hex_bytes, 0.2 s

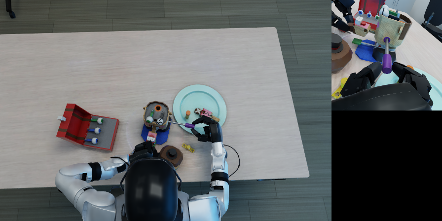R 119 976 284, -91 31 29, 19 -30 93, 16, tips -8 71 128, -9 94 128, -47 40 57. L -62 990 202, 17 62 77, 97 2 -24, 23, tips 3 69 122, 2 99 128, 45 46 56. Camera 1064, 0 94 34, 100 -1 0

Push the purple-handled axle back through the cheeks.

800800800800800800FFF800800800800800800800800800800800800800800800FFF800800800800800800800800800
